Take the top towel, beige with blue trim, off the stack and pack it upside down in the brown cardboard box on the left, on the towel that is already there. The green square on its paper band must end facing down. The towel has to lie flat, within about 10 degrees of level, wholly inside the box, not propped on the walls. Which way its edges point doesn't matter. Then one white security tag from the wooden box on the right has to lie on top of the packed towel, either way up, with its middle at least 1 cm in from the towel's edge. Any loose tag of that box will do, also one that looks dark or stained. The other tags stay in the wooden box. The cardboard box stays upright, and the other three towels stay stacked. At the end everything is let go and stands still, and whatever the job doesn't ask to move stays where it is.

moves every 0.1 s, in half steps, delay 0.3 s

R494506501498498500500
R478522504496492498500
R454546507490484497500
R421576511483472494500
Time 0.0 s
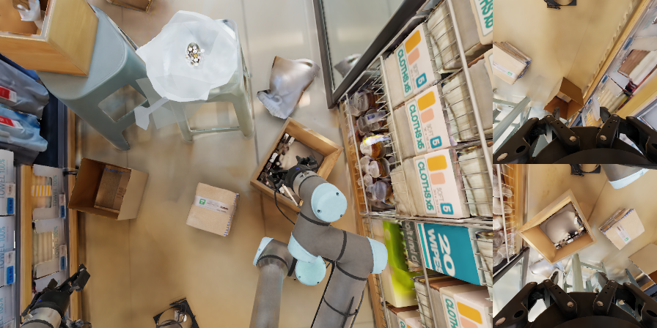C582 R533735281480589541410499457087 L369733200478588542410499456088

R386608506479462492500
R351638496474452487500
R321666479472444483500
R353636476476456484500
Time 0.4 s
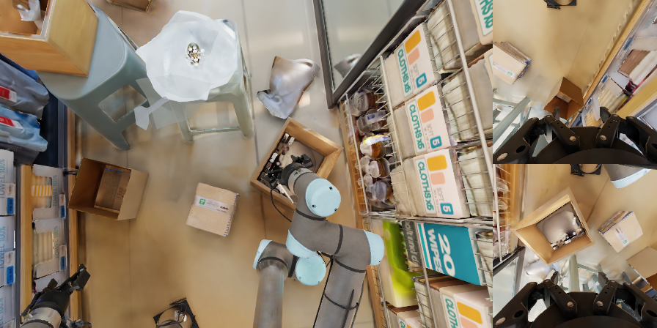C582 R529739282478590537413499451087 L369733200478588542410499456088

R338650455476450480500
R325664428477446476500
R360632437482456482500
R348650412484452478500
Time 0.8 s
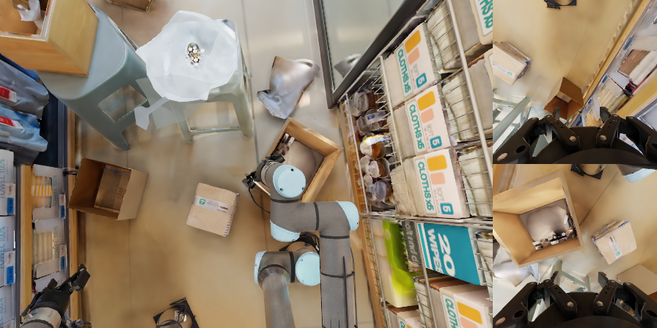C582 R510756281477595522424497435087 L369733200478588542410499456088

R345660388485448475500
R377628405488458479500
R377638384489456477500
R386636373491456475500
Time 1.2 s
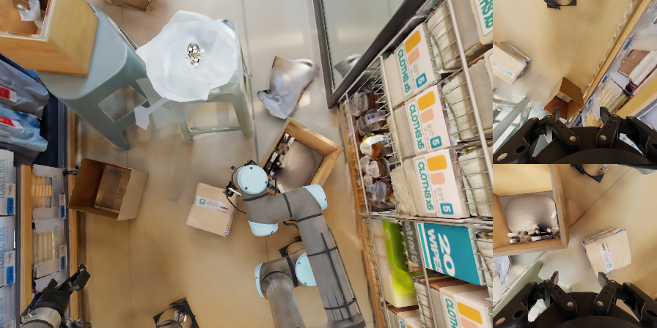C582 R492773273483598510439497421087 L369733200478588542410499456088

R395636364493456475500
R410622371495458476500
R435596396496468482500
R458564430499478488500
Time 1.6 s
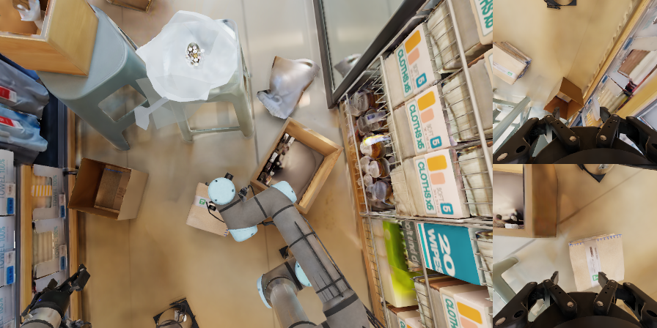C582 R476790260491600502454498411087 L369733200478588542410499456088

R477538458499488494500
R489520477500494496500
R495510488
R497506494
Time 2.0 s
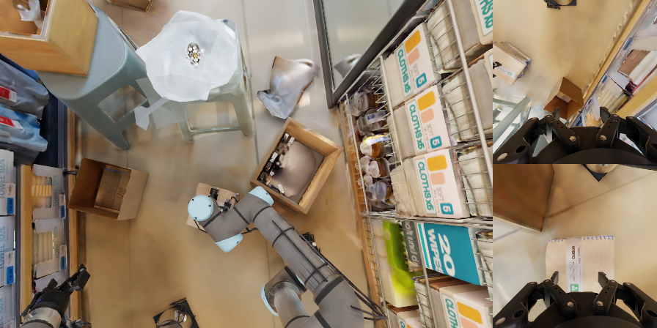C582 R467803246499600500468500405087 L369733200478588542410499456088

R500504496
hold
hold
hold
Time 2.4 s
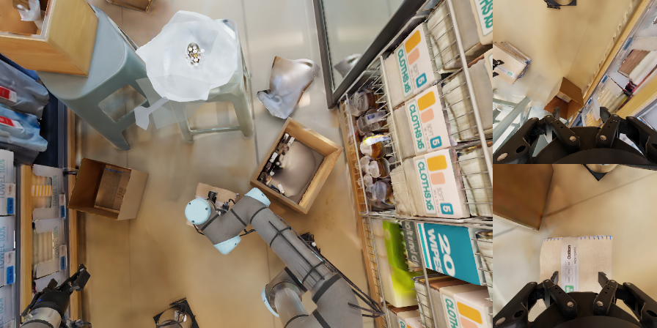C582 R466804245500600500469500405087 L369733200478588542410499456088

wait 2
R500500502500500500460
R500502502500500500460
R500504502500500500460
R500506502
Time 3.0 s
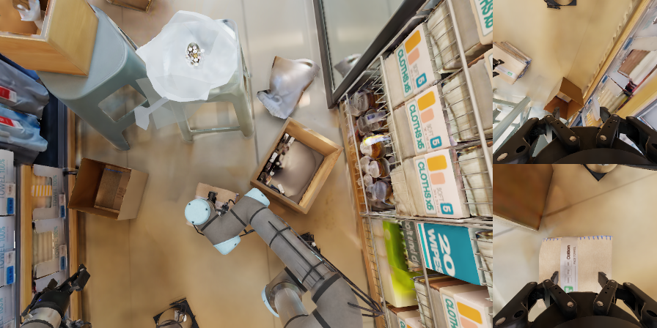C582 R466804244500600500469500405087 L369733200478588542410499456088

R502508502500498500460
R502508502500498500468
R502508502500498500482
R502508502500498500482
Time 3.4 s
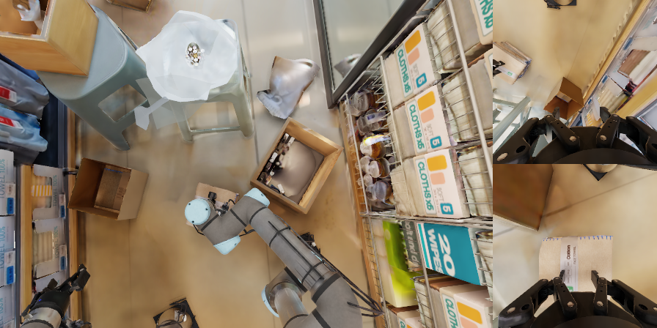C582 R466805244500600500469500405048 L369733200478588542410499456088

R502508500500500500489
R502508500
R500508500
R500508500
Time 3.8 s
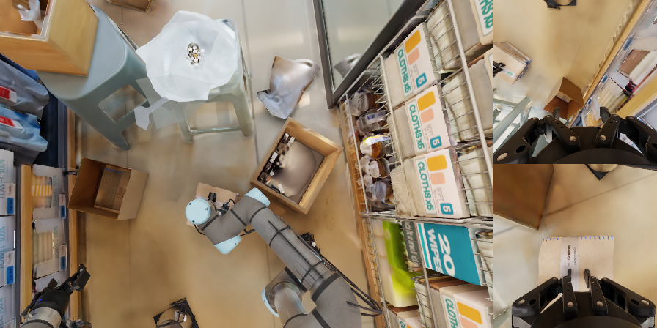C582 R466806245500600500470500405031 L369733200478588542410499456088

R500508500
R500508500
R500508500
R500508500
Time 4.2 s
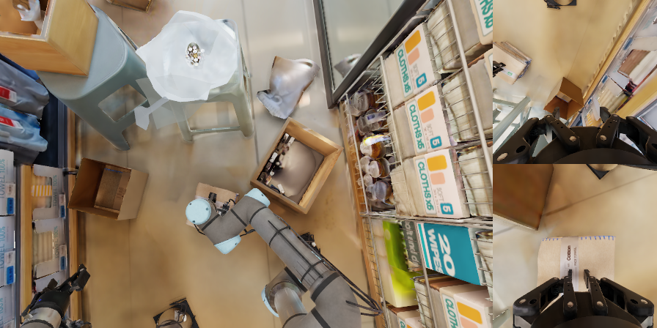C582 R466807245500600500470500405030 L369733200478588542410499456088

R500500500
hold
hold
R502496498
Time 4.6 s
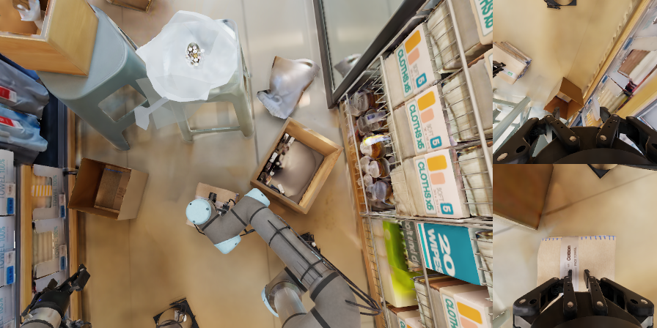C582 R466807245500600500470500405030 L369733200478588542410499456088

R502494498
R502492498
R500492500
R500492500
R498490500
R498492502500500500470
R498494502500500500470
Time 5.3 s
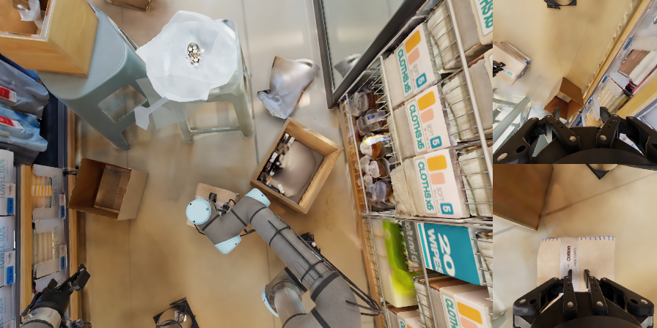C582 R467807244500600500470500405030 L369733200478588542410499456088

R498494502500500500470
R500496500
R500496500500500500480
R500498500500500502490
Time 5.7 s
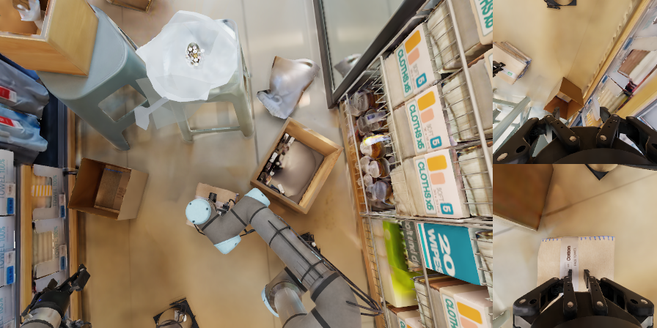C582 R467806244501600500470500405019 L369733200479588542410499456088

R500498500500500502490
R500500500500500500490
hold
hold
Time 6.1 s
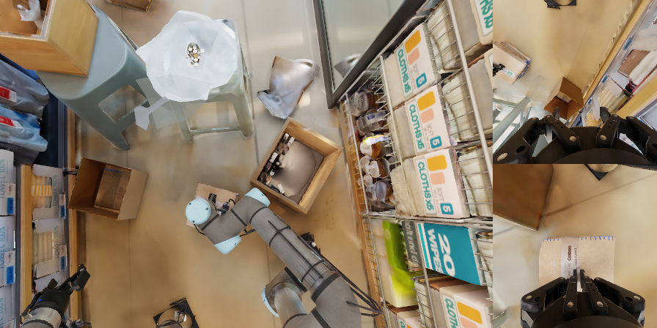C582 R467806244500600500470500405009 L369733200479588542410499456088

hold
R500486500
R500470500
R500444500
R498422500
R496394500
R494372501
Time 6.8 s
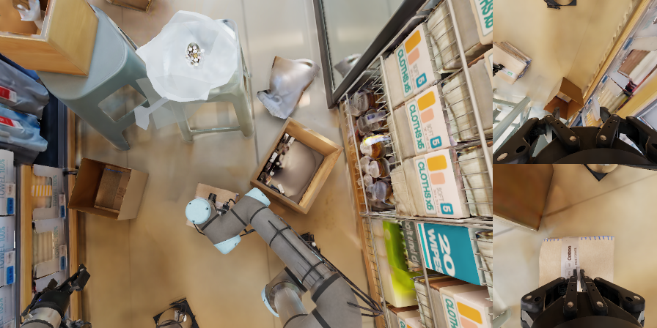C582 R467805244501600499470500405009 L369733200479588542410499456088

R466364504
R440362506
R411370512
R389378514
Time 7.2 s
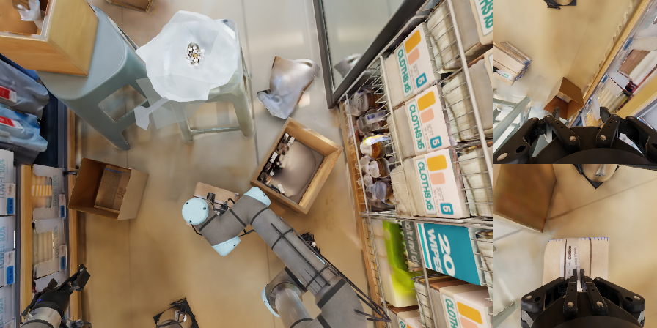C582 R466791245501600499470500405009 L369733200479588542410499456088

R373388516
R365392516502502500490
R361396517
R359398517
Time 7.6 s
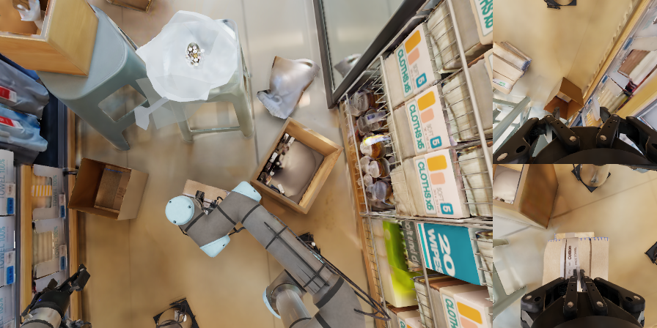C582 R457778246501600500470500405009 L369733200479588542410499456088

R359400517
R359400517
R357400517
R357400519
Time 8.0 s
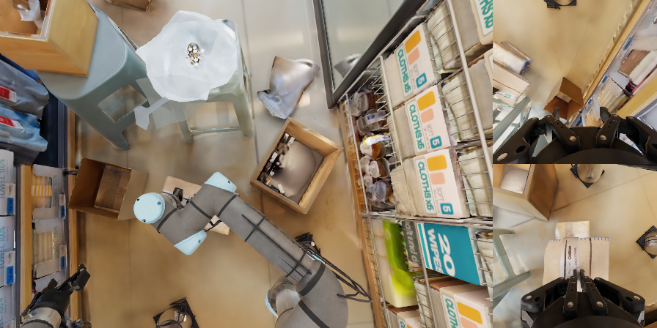C582 R438764249501600500469500405009 L369733200479588542410499456088

R357400519
R359400517
R359400517
R361400517
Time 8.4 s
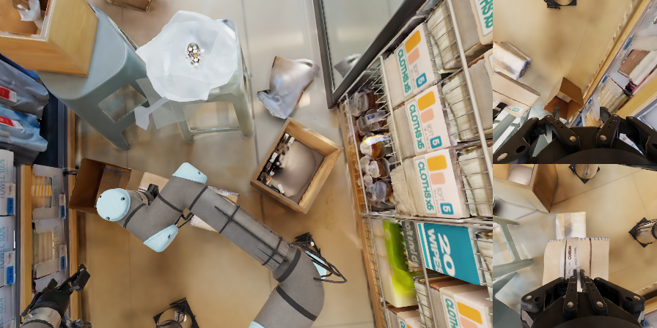C582 R423753251501600500469500405009 L369733200479588542410499456088

R395426511
R428450506
R460474502
R482488500
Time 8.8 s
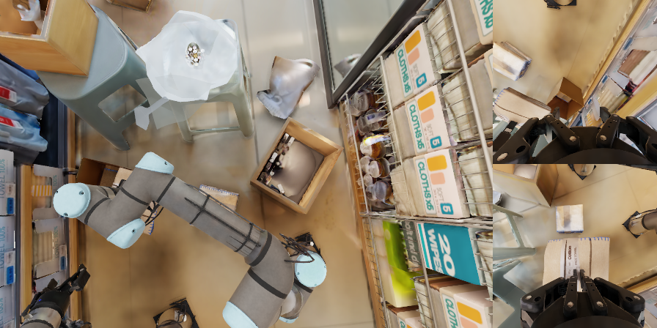C582 R404739254501600500469501405009 L369733200479588542410499456088

R492494499
R496496498
hold
hold
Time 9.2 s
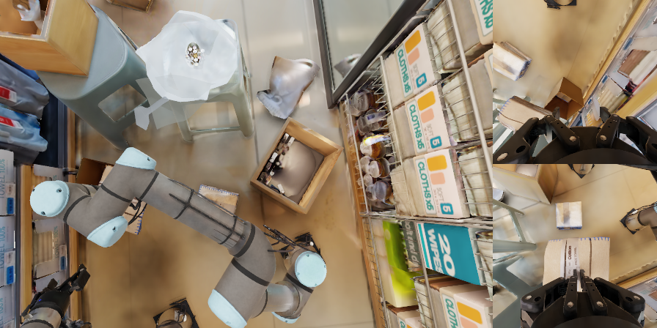C582 R399736254501600500469501405009 L369733200479588542410499456088

hold
hold
hold
hold
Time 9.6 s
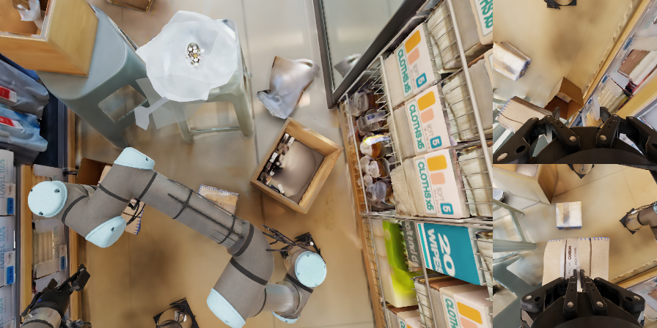C582 R399736254501600500469501405009 L369733200479588542410499456088

hold
L500500504
L503504512504498496500
L505508526509494491500
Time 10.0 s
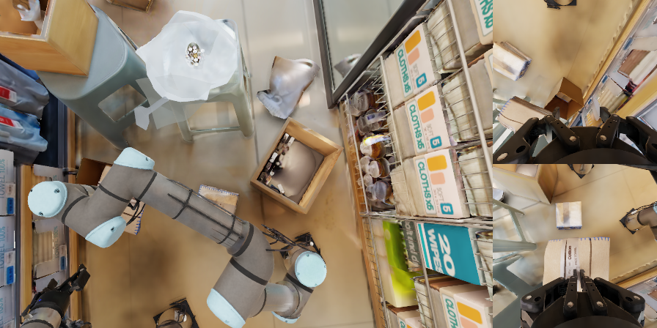C582 R399736254501600500469501405009 L369733200479588542410499456088

L509514545515490486500
L511520561520486480500
L515524579525482475500
L518528591531478469500
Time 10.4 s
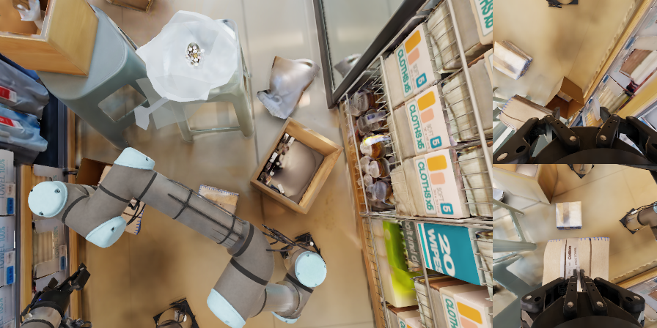C582 R399736254501600500469501405009 L370733201480588544411502455088

L521530600534476464500
L522532608538474458500
L524532610541474453500
L524532608543474449500
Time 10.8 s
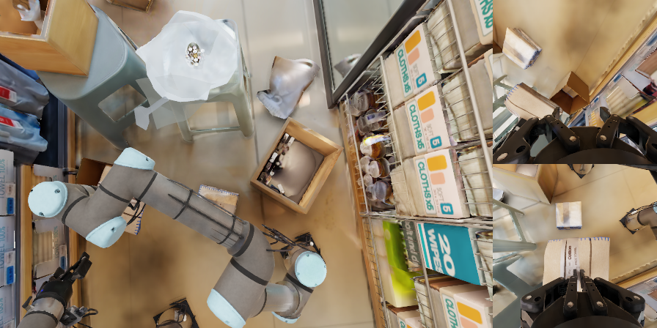C582 R399736254501600500469501405009 L371735210485585551415515450088

L525532604545476447500
L526530594546476443500
L527528584546480441500
L530524571546482441500
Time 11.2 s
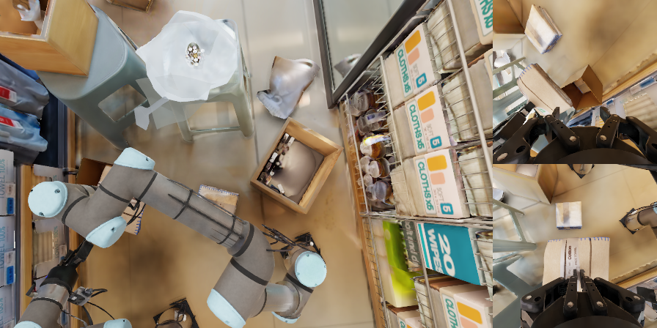C582 R399736254501600500469501405009 L374739223494577563426539445088

L532522555544486441500
L533520541542488441500
L535518524538492444500
L537516508536496444500
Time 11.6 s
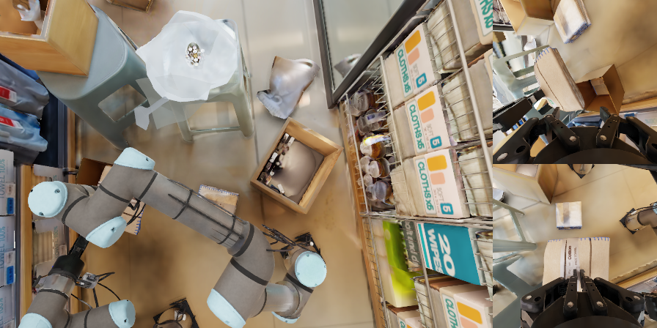C582 R399736254501600500469501405009 L377742234504563577443565450088

L540514496535498448500
L540512484531502450500
L541510473527504455500
L541510467524506459500
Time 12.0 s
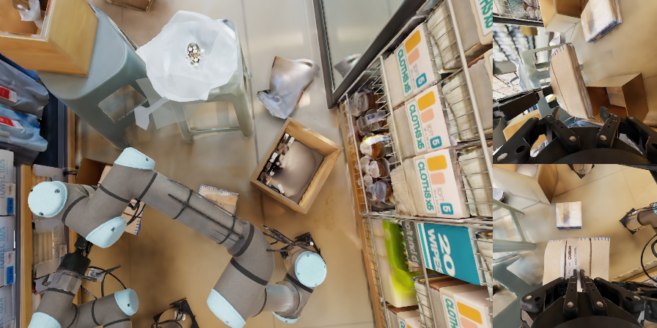C582 R399736254501600500469501405009 L382745238516545588466586462088

L538508464520506464500
L534508462519506470500
L530508465515506474500
L525506469512506481500
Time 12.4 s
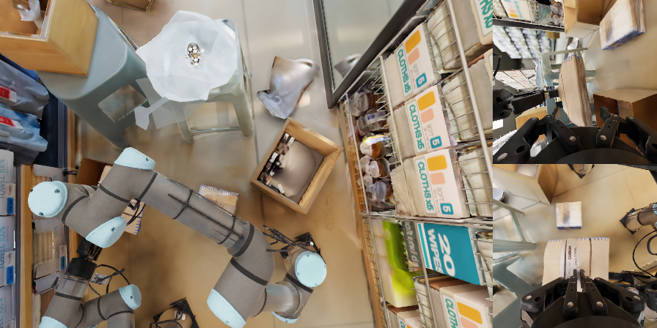C582 R399736254501600500469501405009 L386745235523532592480594472088

L520506476508504485500
L512504485505504491500
L507502491501502494500
L504502496
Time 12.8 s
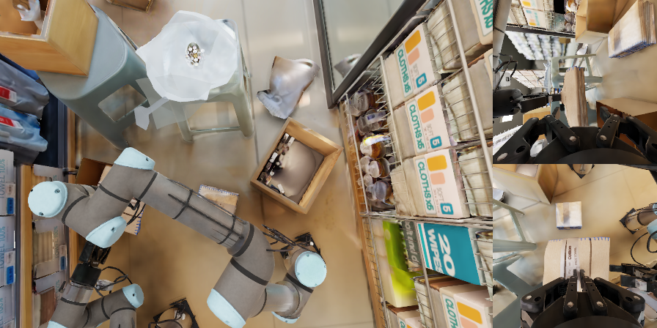C582 R399736254501600500469501405009 L390746231529522593491597479088

hold
hold
hold
hold
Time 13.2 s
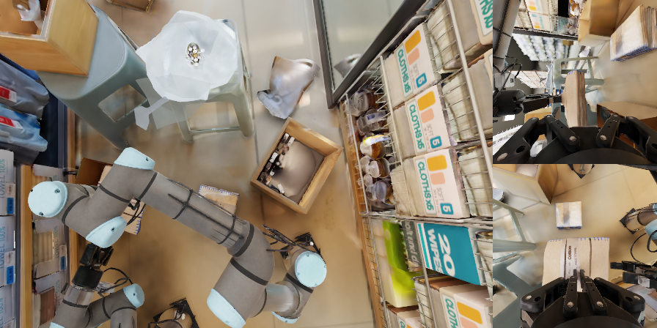C582 R399736254501600500469501405009 L391746230530521593493598480088

hold
hold
hold
hold
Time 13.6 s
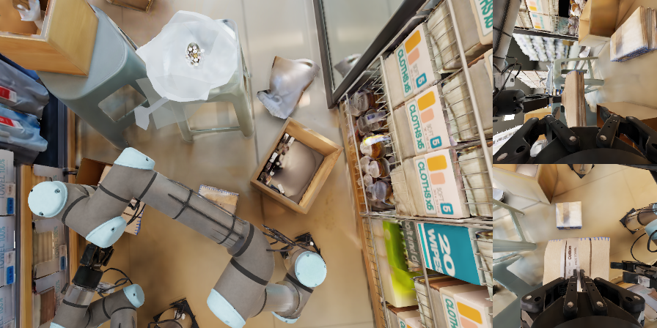C582 R399736254501600500469501405009 L391746230530521593494598480088

L503502510
L506504521
L509504531
L512504539
L514504541
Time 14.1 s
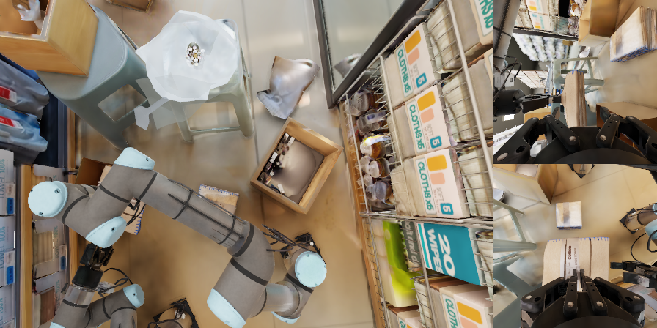C582 R399736254501600500469501405009 L391747230530521593494598480088

L515504543
L515504543
L515504545
L515504545502500500495
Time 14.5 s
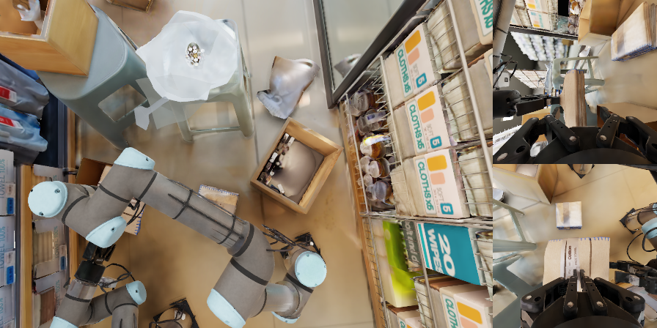C582 R399736254501600500469501405009 L392748234530521593494598480088

L515504545502500500495
L511492531502500500487
L506478517502500500487
L503474508500500500490
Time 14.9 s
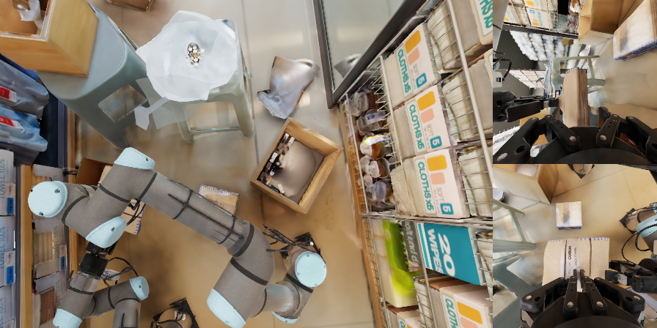C582 R399736254501600500469501405009 L394749240530521593494598480088

L500466496500500500460
L497460488500500500460
L497464486500500500460
L496466484502500502460
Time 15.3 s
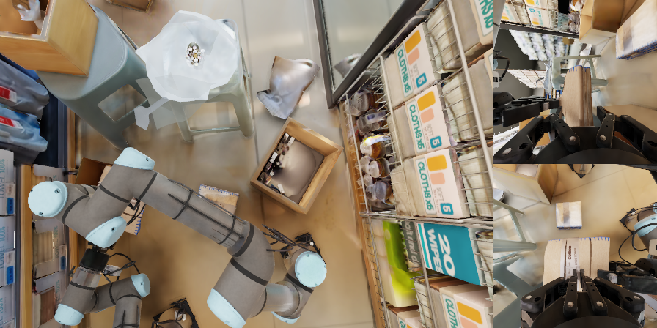C582 R399736254501600500469501405009 L395747242530521593494598480076

L494468483502500502460
L497474486502500502460
L497480488502500500465
R500500500500502500522 L499484492500500500466
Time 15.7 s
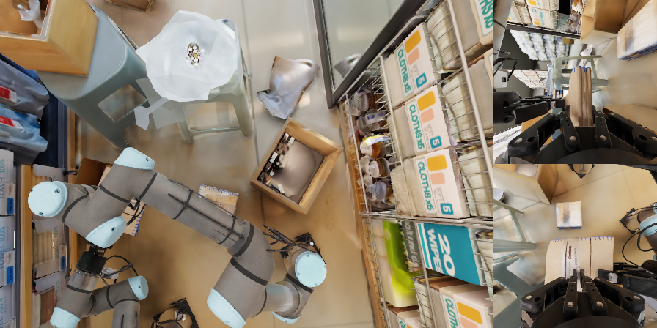C582 R399736254501600500469501405009 L395743240530521593494598480035

R500498500500502500522 L500488496500500500472
R500488502500502500522 L490494503490500503473
R500478502500500500522 L481496510481500506473
R510472503500500500518 L472498517473500509490
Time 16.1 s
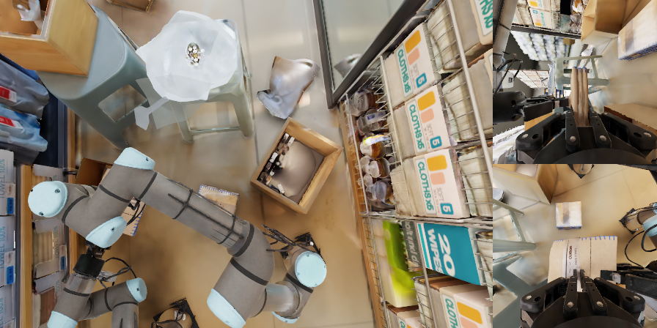C582 R399736254501600500469500405009 L394741239530521593494598480027

R521470504 L464498520467498512490
R529470507 L460498522463498512490
R535470506 L460498522461498514490
R539468508 L460498522461498514490
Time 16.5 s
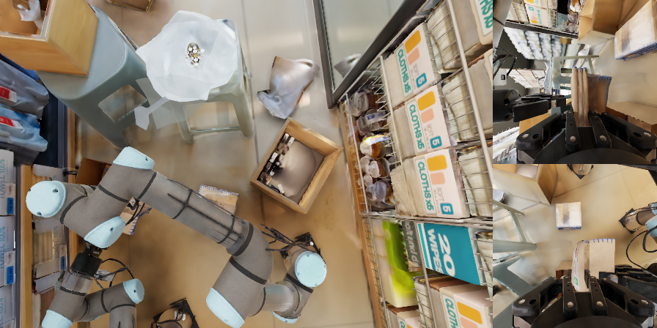C582 R399734254501600500469500405031 L392742240530528591492596473026

R541470508 L460498522459498514490
R541470508 L460498522459498512490
R543470507 L460498522459500512490
R543470507 L460498522459500512490
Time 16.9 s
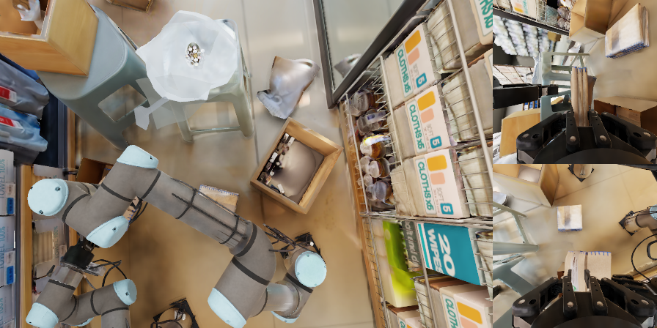C582 R403731255501600500469500405032 L387742243527544586487590458026

R543470507 L460500522459500512490
R541470508 L460500522459498512490
R541470508 L460500522459498512490
R541470508 L460500522461498512490
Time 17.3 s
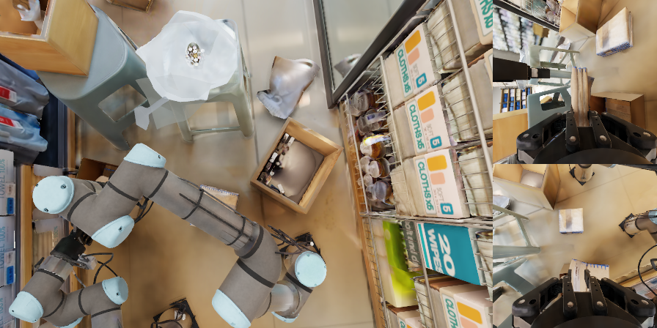C582 R408728256501600500469500405032 L382742246524560577483580443026

R543470507 L460500522461498512490
R543470505 L460500522459500512490
R543470505 L460500522459500512490
R543470505 L460500522459500512490
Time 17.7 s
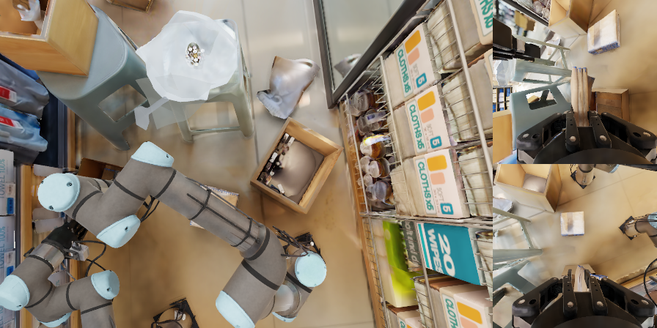C582 R413724257501600500469500405032 L377743249520573565480568430026

R541470508 L460500522459498512490
R541470508 L460500522459498512490
R541470508 L460500522461498512490
R533476505 L470498517469500509490
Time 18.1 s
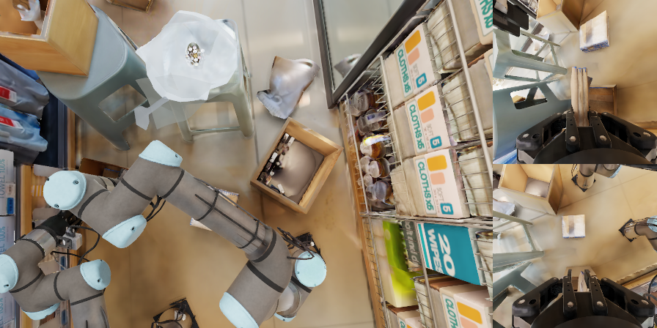C582 R417721258501600500469500405032 L372743252515584552477554419026

R531478505 L472496517471500509490
R529480505 L474492517473500509490
R526482503 L475490515475500507490
R531478505 L474486517471498509490
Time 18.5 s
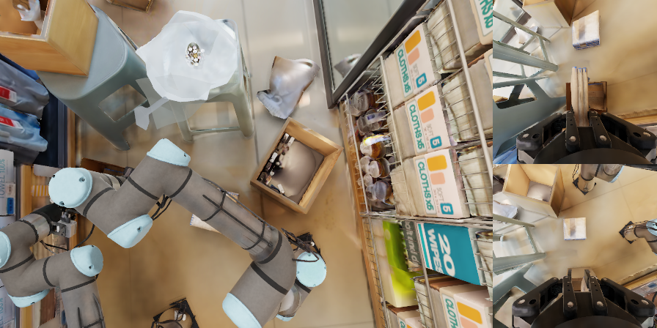C582 R422718259501600500469500405032 L368743254511592538476539411026

R535476504 L472480517469498509490
R537474506 L470476517465498510490
R539472506 L468474518461498510490
R541472508 L468472518461498510490
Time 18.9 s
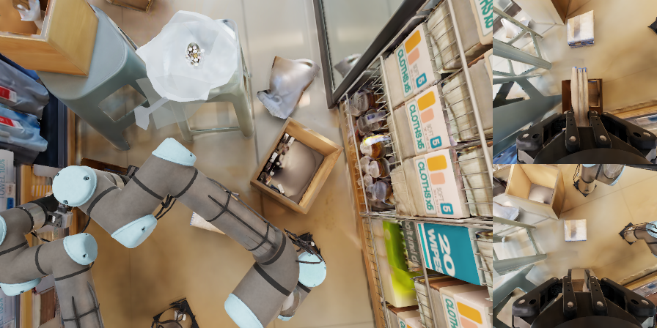C582 R425715259501600500469500405032 L364742256507597525475526407026

R541470508 L468472518459498510490
R533476505 L475478515469500509490
R523482504 L483484510479500506490
R514488500 L491490507488500503490
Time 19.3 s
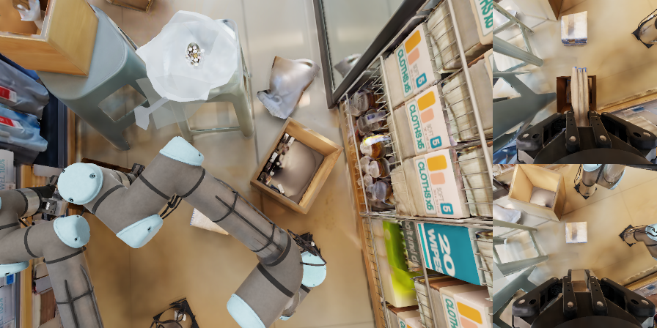C582 R429713260501600500469500405032 L361740258503599511475512404026

R508492501 L496494504
R504494500 L498496502
R504494500
R502496500
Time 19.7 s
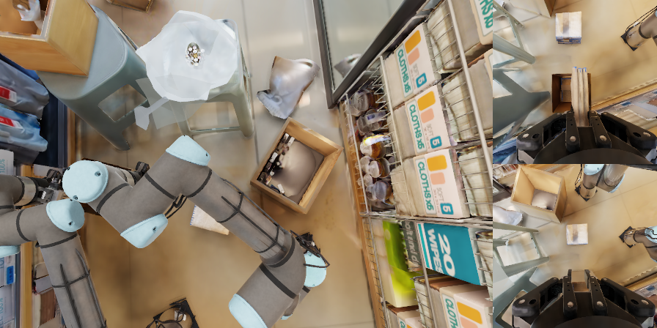C582 R432711261501600500469500405032 L358738259500600500475501403026

R502496500
hold
hold
hold
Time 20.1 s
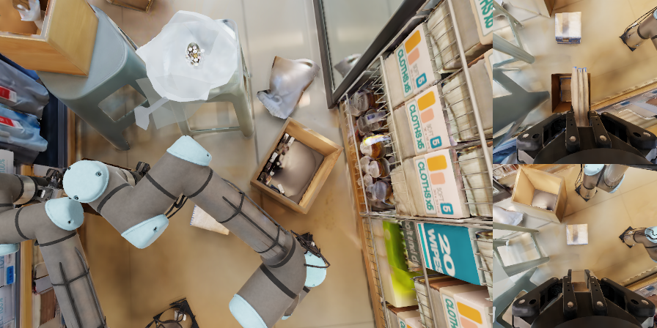C582 R433710261501600500469500405032 L358737259500600500475500403026

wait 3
R510504503 L502512500498500500490
R521504506500502502500 L500522498494500503490
R533506509 L500532498492500503490
R539508510 L500540498490500503490
R543508509500504502500 L500546498488500503490
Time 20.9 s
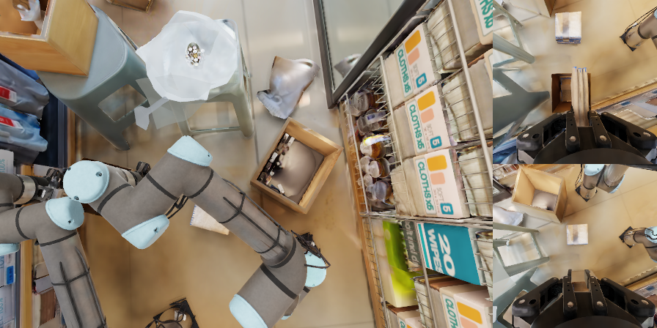C582 R434710261501600500469501405032 L358738259500600499475500403026

R545510509 L500548498488500503490
R545510509 L500550498488500503490
R545510509500504502500 L500550498488500503490
R545508509 L498550498488500503490
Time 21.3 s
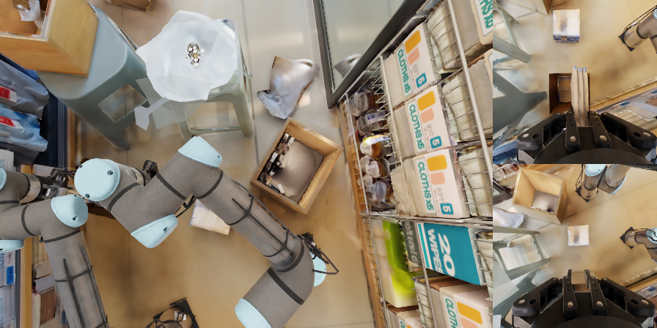C582 R438711262500600501468501405032 L358742259499600496475496403026

R545508511 L498550498488500503490
R545508511500504502500 L498550498488500503490
R545508511 L500550498488500503490
R545510511 L500550498488500503490
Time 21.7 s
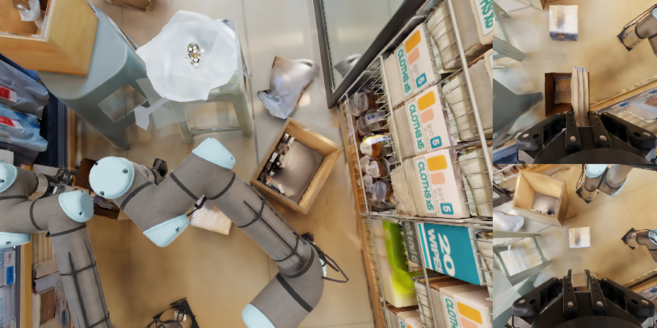C582 R443712263499600501466501406032 L358748259498600492475491404026

R545510509500504502500 L500550498488500503490
R545510509 L498550498488500503490
R545510509 L498550498488500503490
R545510511500504502500 L498550498488500503490
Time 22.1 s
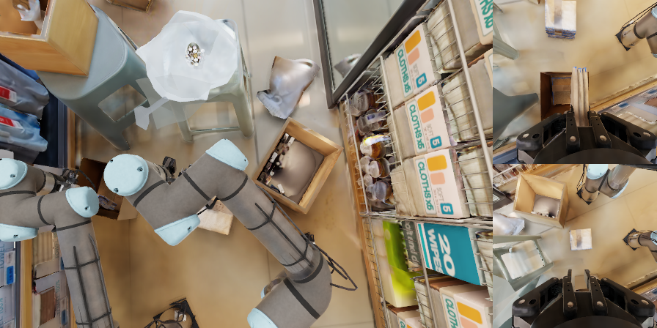C582 R450712265499600501465501406032 L358754258496599486475486404026

R545508511 L498550498488500503490
R545508511 L498550496488500503490
R545508511500504502500 L500550496488500503490
R545510511 L500550496488500503490
